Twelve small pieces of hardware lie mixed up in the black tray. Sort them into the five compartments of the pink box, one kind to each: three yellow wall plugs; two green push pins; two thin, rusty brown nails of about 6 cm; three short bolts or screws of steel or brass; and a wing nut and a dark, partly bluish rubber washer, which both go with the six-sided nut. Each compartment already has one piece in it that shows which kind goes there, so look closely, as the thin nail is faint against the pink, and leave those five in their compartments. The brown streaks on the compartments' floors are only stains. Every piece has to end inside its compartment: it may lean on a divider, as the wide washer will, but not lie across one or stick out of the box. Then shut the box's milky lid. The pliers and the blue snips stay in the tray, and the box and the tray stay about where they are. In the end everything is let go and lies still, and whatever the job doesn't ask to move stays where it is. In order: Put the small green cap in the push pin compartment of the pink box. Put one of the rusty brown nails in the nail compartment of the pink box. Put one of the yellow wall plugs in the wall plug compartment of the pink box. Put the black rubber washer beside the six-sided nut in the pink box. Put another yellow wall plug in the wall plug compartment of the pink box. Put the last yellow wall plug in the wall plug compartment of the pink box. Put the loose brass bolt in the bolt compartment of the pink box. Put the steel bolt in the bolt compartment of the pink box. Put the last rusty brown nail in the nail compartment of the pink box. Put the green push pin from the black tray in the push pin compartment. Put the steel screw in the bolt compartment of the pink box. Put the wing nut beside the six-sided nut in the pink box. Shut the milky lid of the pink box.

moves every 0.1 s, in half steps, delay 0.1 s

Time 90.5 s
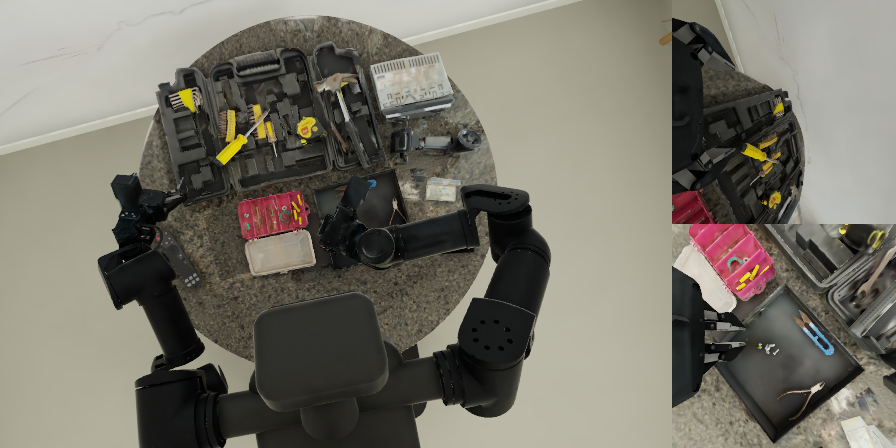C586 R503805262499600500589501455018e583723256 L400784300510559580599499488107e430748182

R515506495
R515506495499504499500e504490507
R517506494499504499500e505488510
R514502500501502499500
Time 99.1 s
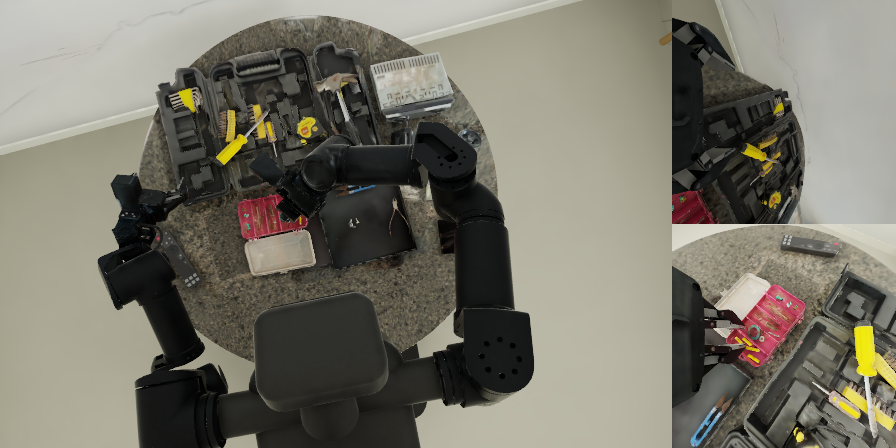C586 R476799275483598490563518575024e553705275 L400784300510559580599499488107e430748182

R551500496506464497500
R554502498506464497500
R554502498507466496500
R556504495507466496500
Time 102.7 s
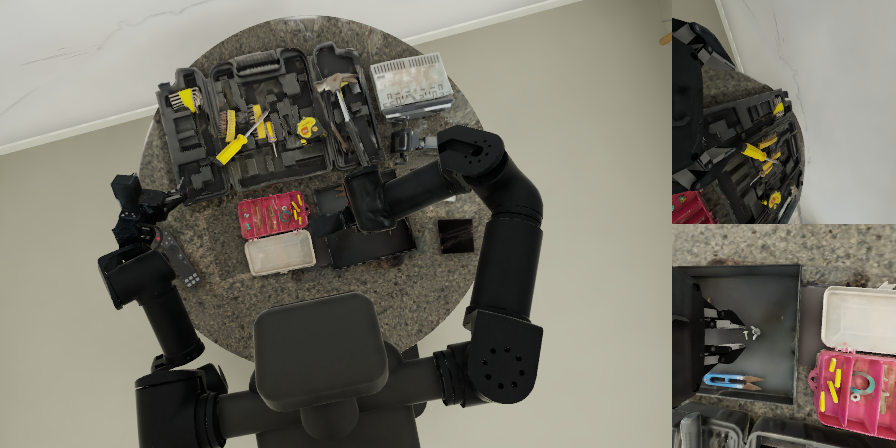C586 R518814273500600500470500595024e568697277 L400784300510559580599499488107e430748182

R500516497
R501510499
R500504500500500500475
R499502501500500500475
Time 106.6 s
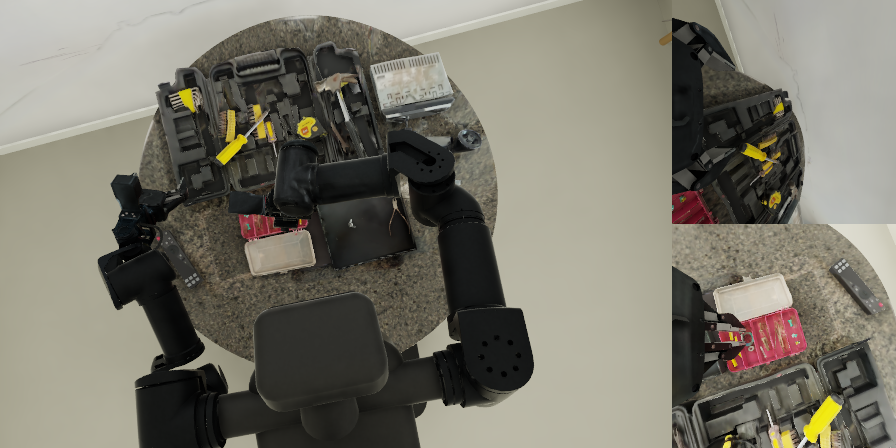C586 R470799273486599498510504599016e542707273 L400784300510559580599499488107e430748182

R479520496499502499490
R483518495
R486514495
R489514495
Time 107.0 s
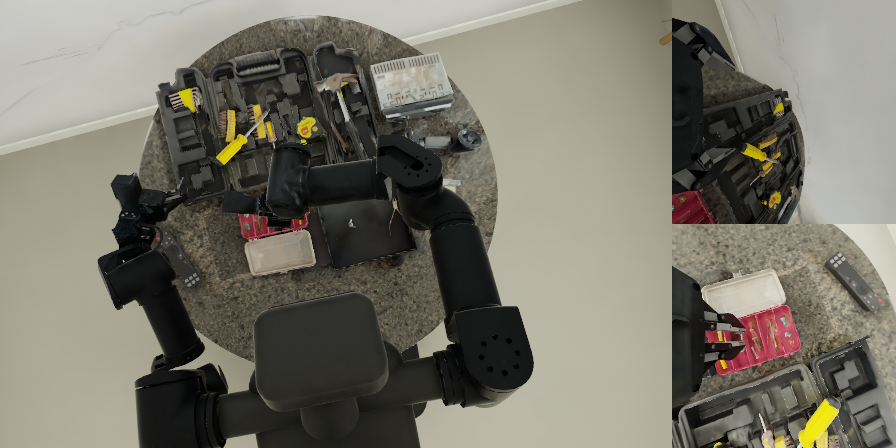C586 R466802274486599498512504599016e538708272 L400784300510559580599499488107e430748182

R489514498
R487514496
R489512495
R493506496
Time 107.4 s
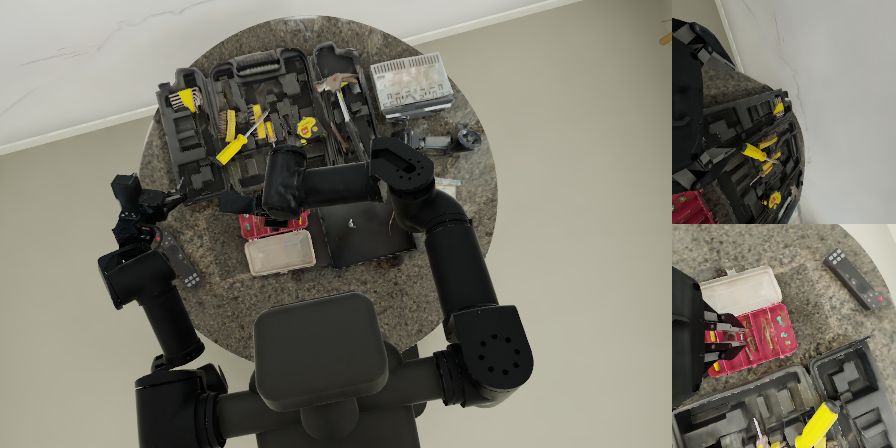C586 R464804274486599498512504599016e536709271 L400784300510559580599499488107e430748182

R497504497
Re504510496
R498502496e504510496
R497502492
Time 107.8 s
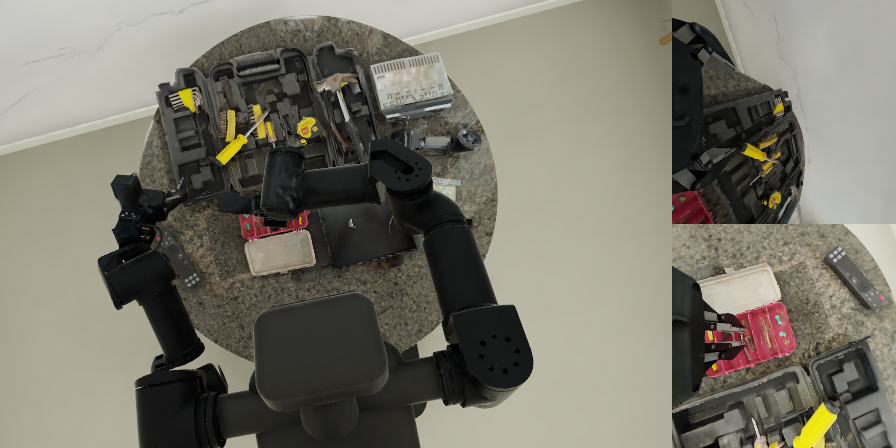C586 R463805274486599498511504599016e535710270 L400784300510559580599499488107e430748182

R498502496
hold
hold
hold
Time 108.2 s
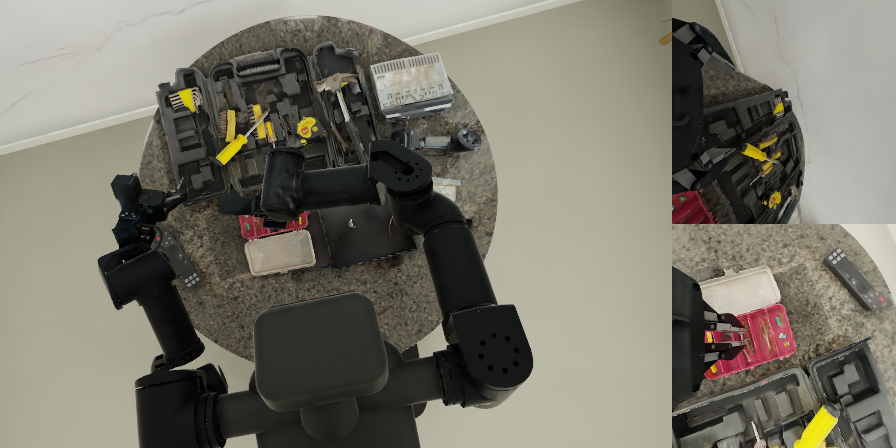C586 R463805273486599498512504599016e535710270 L400784300510559580599499488107e430748182

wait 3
R500498500499502501514
R500498500499502501507
R503500500500500500505
R500500500
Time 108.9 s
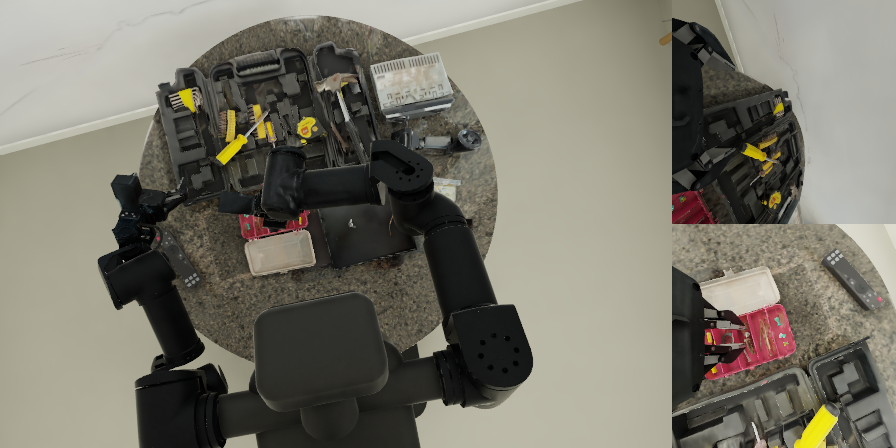C586 R463805273485599497512505599023e536710270 L400784300510559580599499488107e430748182

R516482498500504500500
R528464496500510500500
R547468497500524497500
R558478494498534496500
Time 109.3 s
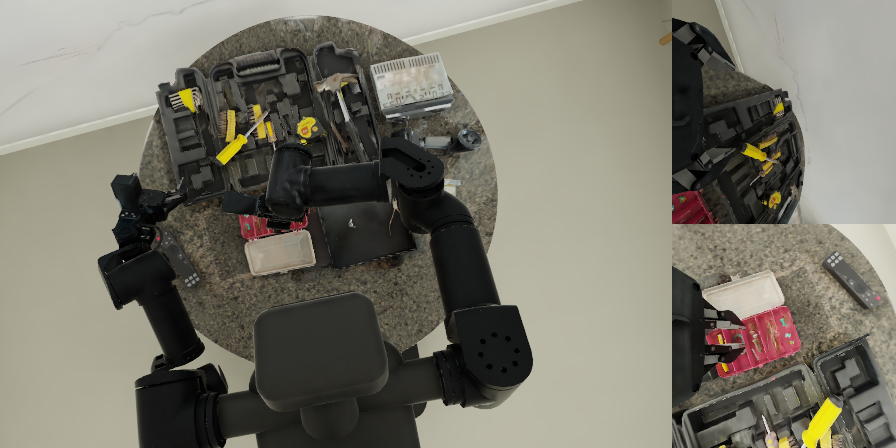C586 R467801273486599499518504598023e541711271 L400784300510559580599499488107e430748182

R568492489494536495500
R568496489496536496500
R569502491496538496500
R570506489496538496500e579518483
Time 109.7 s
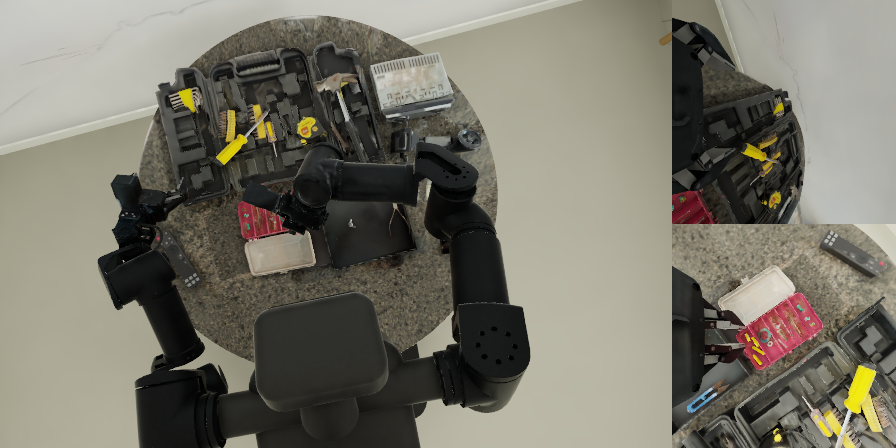C586 R482798271490600500545504589023e556717268 L400784300510559580599499488107e430748182

R572510491497536494500e576514481
R573510489498536493500
R570514487497536494500
R570516487497536494500
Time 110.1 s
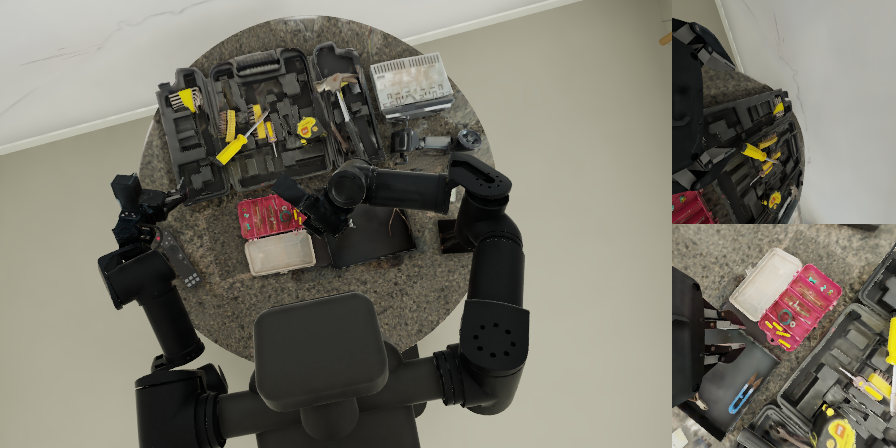C586 R494799270494600502565503576023e569720264 L400784300510559580599499488107e430748182

R566516488497534494500
R555516488496530496500
R544514492496524496500
R534514493497518497500
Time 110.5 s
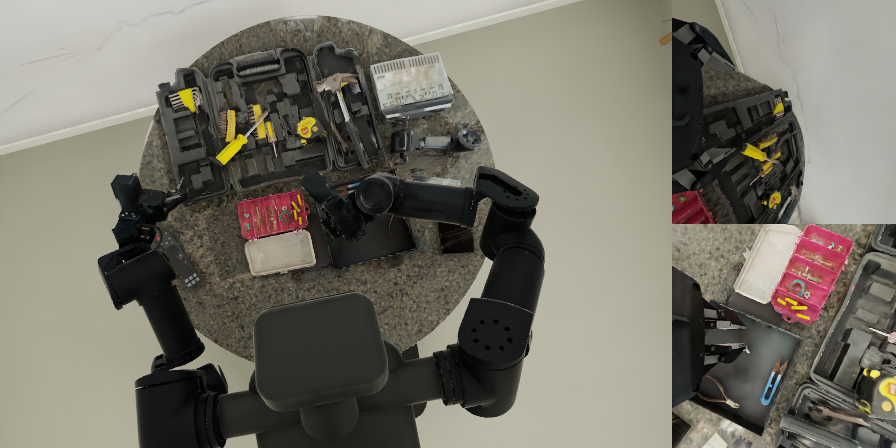C586 R505802268498600501580502560023e580722258 L400784300510559580599499488107e430748182

R527512495500512497500
R523510496500510497500
R517506497500508500500
R516506498500506500500
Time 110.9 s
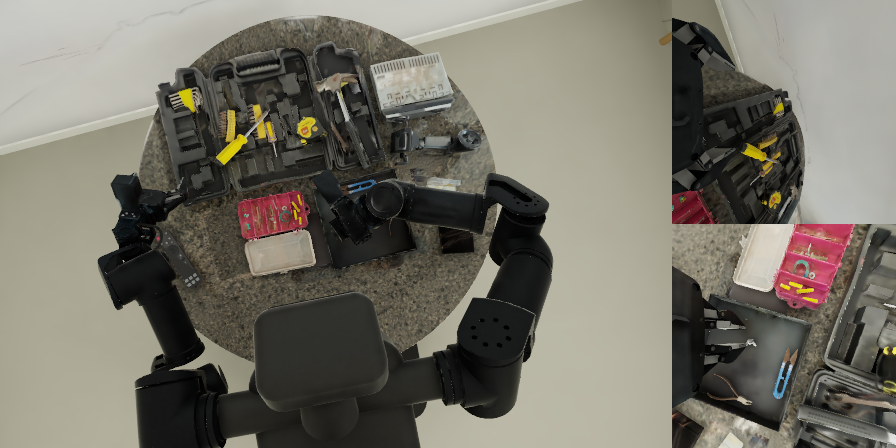C586 R510804267499600500585501552023e585723255 L400784300510559580599499488107e430748182

R516506498499506499500
R514506500499508499500e511490502
R514506500500508500500e513490501
R510502501
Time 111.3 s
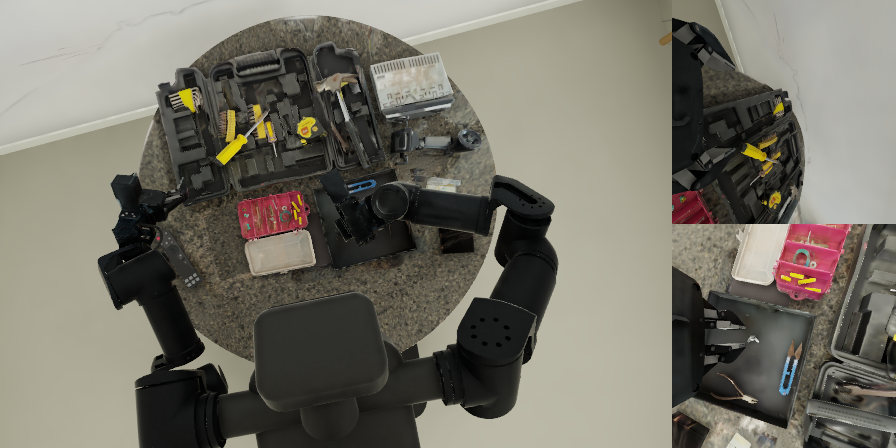C586 R513806266500600499588501548023e587722254 L400784300510559580599499488107e430748182

R504500501
hold
hold
R496514507
R490528513
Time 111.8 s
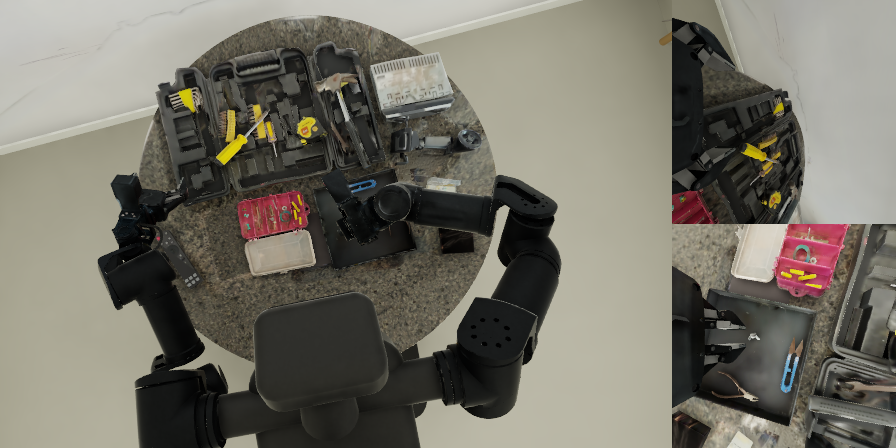C586 R513806267500600500588500547023e587722254 L400784300510559580599499488107e430748182

R493540510
R496546504
R500538497
R500528494
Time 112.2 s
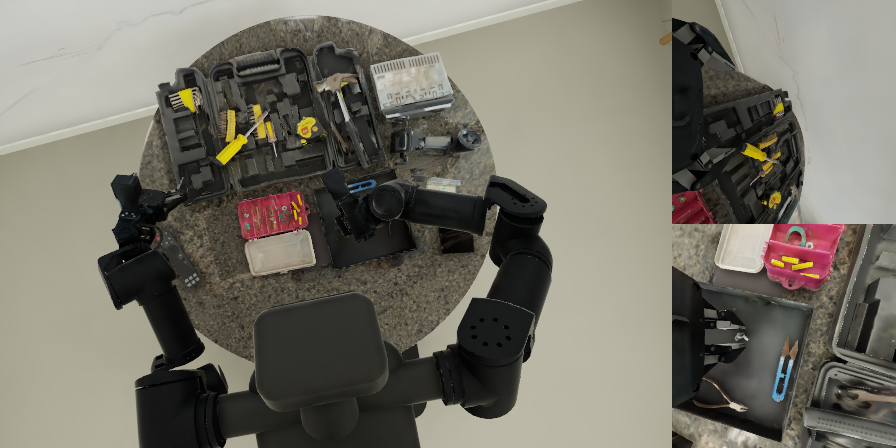C586 R512814269499600500588500547023e584724255 L400784300510559580599499488107e430748182

R500516497
R501510499
R500506500499498499477
R499504499499498499476
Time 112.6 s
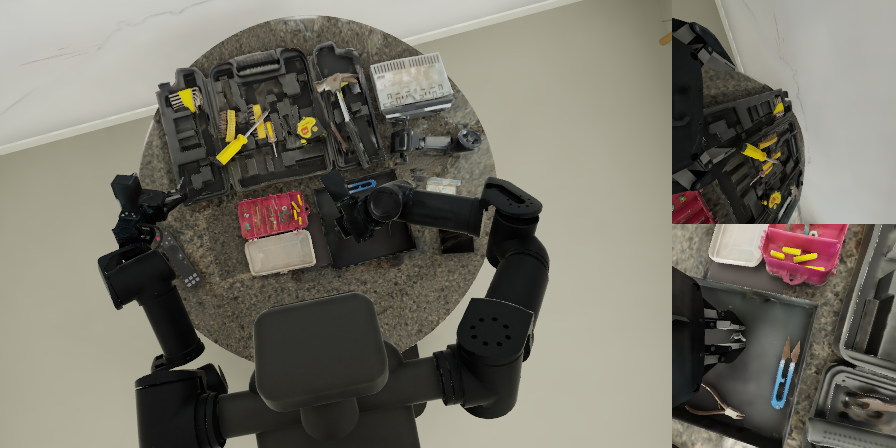C586 R513817268500600500588500547019e583725254 L400784300510559580599499488107e430748182

R497500500500500500485
R499500499500500500485
R496478499500500500485
R493456499
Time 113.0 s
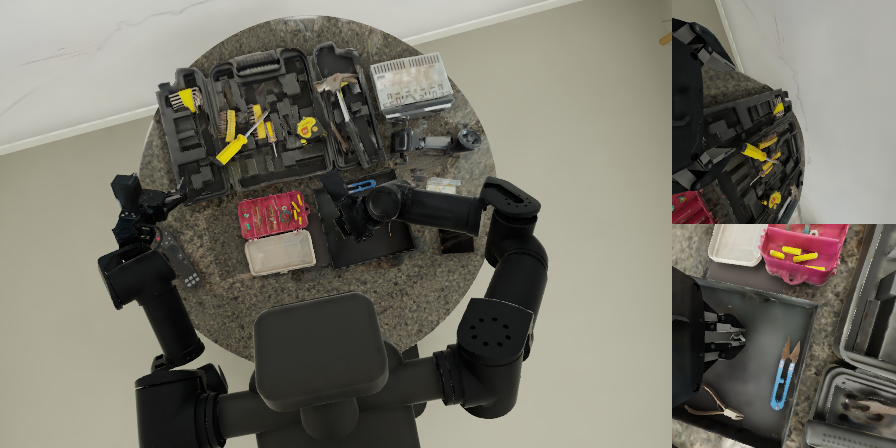C586 R512816268500600499588500548015e582724255 L400784300510559580599499488107e430748182

R468432505501508501490
R448420506501516501490
R426420502501518501490
R419426501501518501490
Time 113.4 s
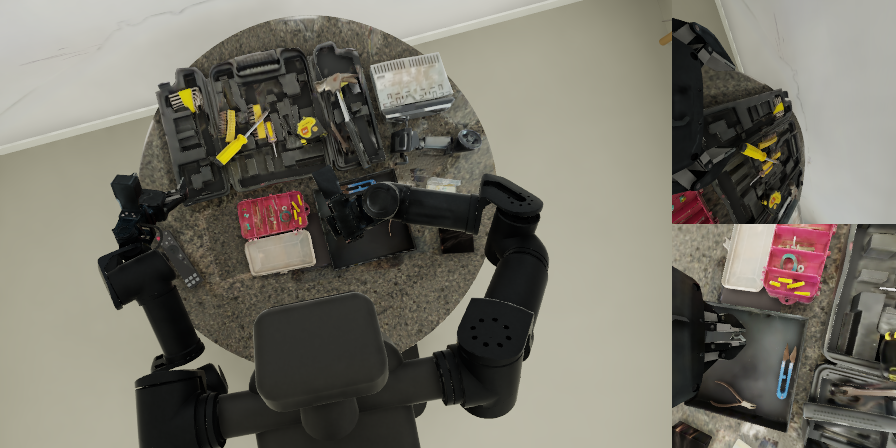C586 R506804268501600499591499541015e582724256 L400784300510559580599499488107e430748182

R445456500500508503490
R479484502
R499498504
hold
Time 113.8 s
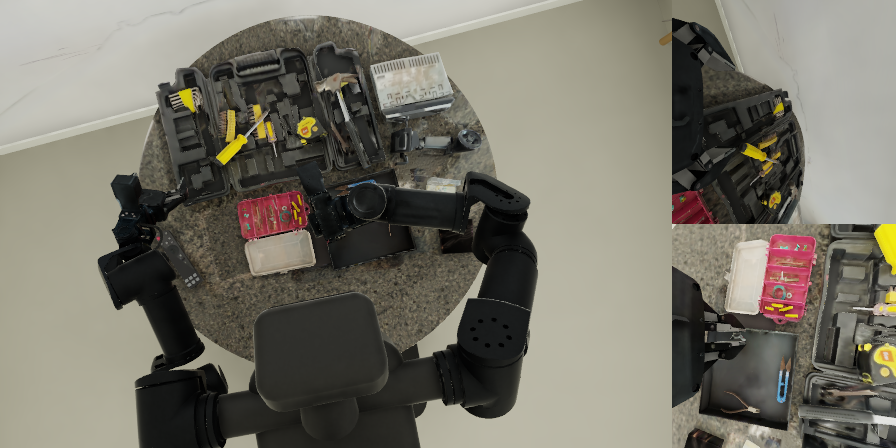C586 R497796268500600499593500536015e576725257 L400784300510559580599499488107e430748182

hold
R476498513501506501490
R454500525501510501490
R439500533501512501490
R433500536500512500490e436484533
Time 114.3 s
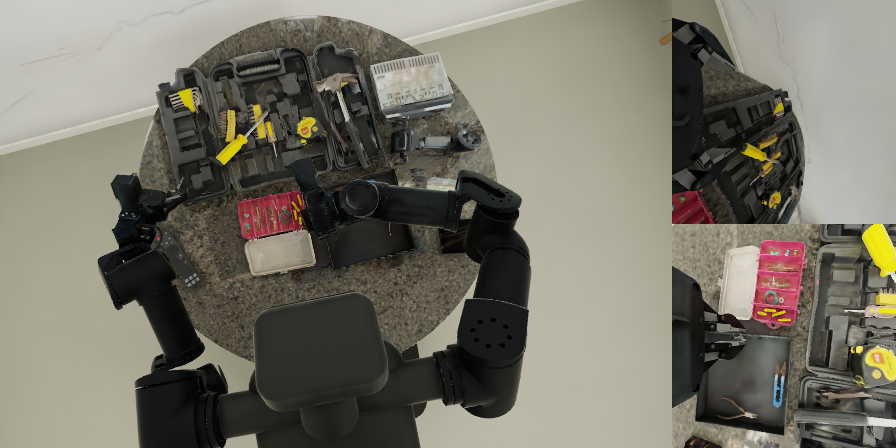C586 R492797271500600500595500531015e572725258 L400784300510559580599499488107e430748182

R439498533500512500490e440476537
R442500539504510498490
R442506536503510500490
R444506527500510500490
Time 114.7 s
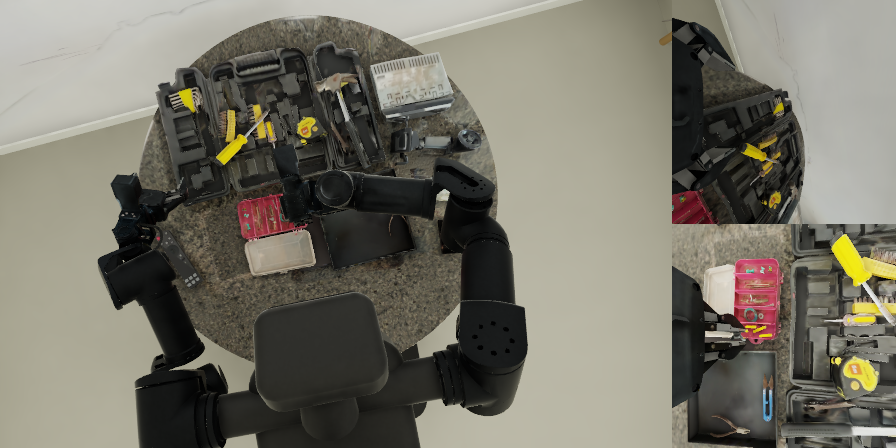C586 R480797278500600500597500523015e560723263 L400784300510559580599499488107e430748182

R464504518500506500490e459480517
R475512512500504500490e471478516
R485520516
R485522510
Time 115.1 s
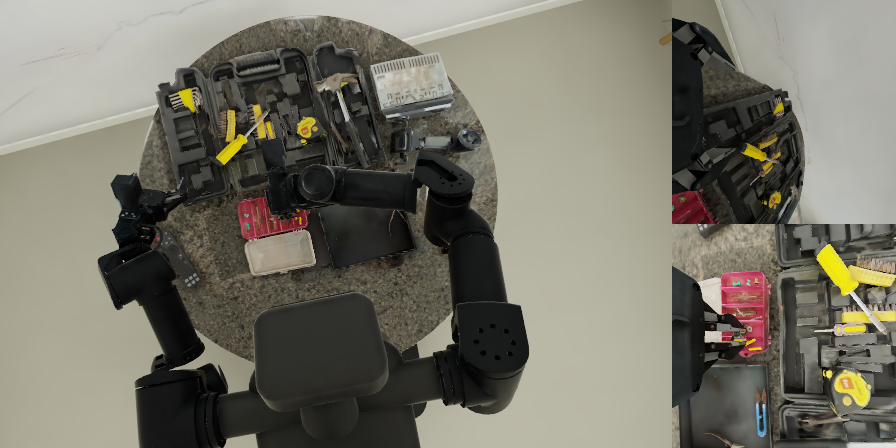C586 R472799281500600499598500519015e552721266 L400784300510559580599499488107e430748182

R487518505500502500490
R490514505
R493514504e486490506
R492514503e485488508
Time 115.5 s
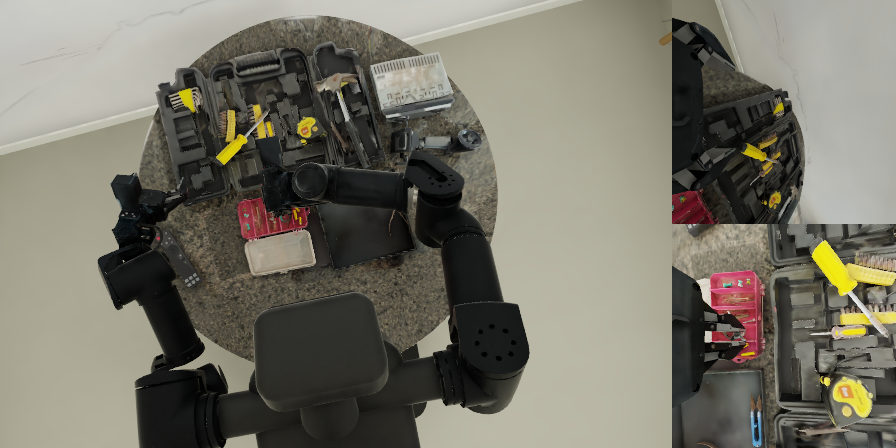C586 R470803282500600499598501517015e548720266 L400784300510559580599499488107e430748182

R493510507503502500490
R492510506
R496508502
R499506499
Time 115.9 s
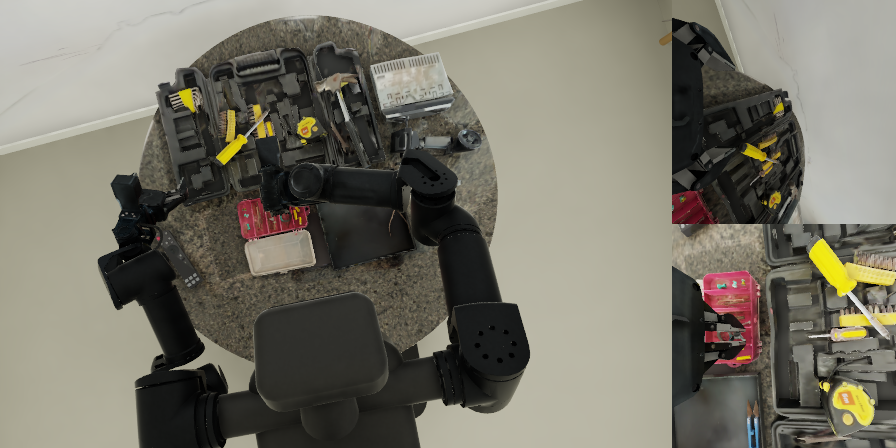C586 R468805283499600500599501516015e545719266 L400784300510559580599499488107e430748182

hold
hold
hold
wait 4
R500500500500500500514 L499500477497498489460
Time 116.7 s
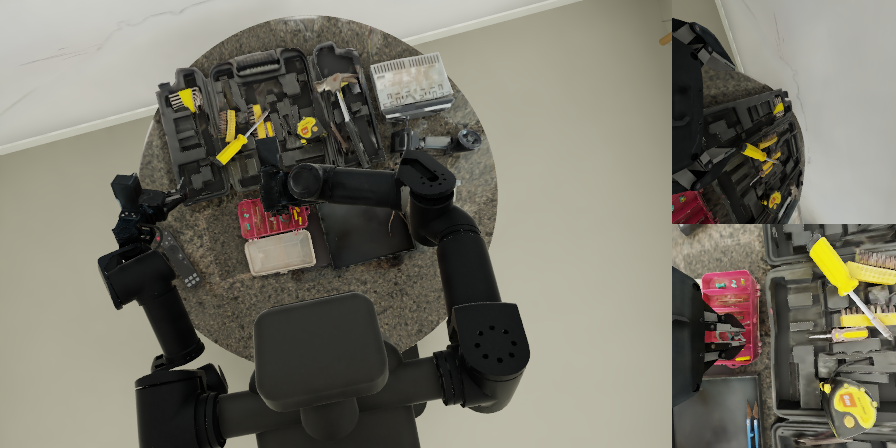C586 R468805283499600500599501516015e545719266 L400784300510559580599499488107e431748181

R500500500500500500507 L499500452495496479460
L501502432492492473460
R500498500 L509506426491492469460e490490447
L510504446494494478472e479488453
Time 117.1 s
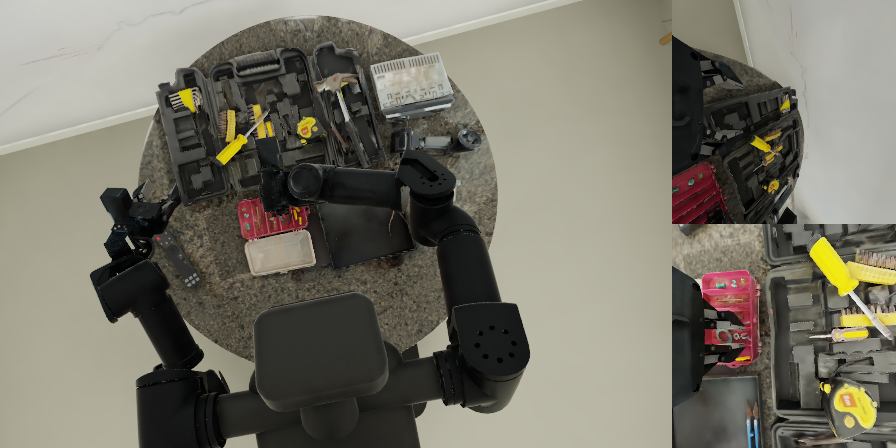C586 R468805283499600500599501516022e545719266 L402784289520559578597478492054e431747176

R503484500500500500492 L502508439485500486484
R504470501500500497492e510482515 L518508434482504481495
R503472506500500500494e509480517 L510504449487502485500
R514492511 L515508449483504486500e468486473
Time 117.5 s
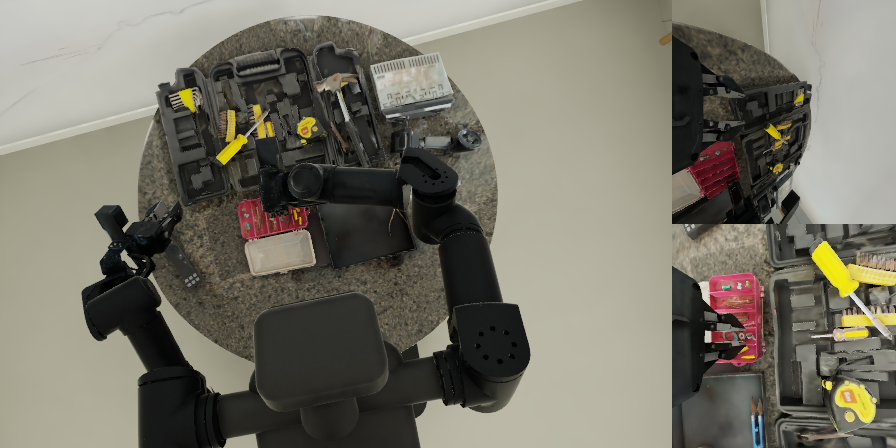C586 R469802282500600499599500517015e546718267 L404785279527563573594467494038e428746170

R527512509 L526508440477510484500e455482472
R524514506 L515508449481510491500
R513508501 L523510453484508488500
L534514444478510482500
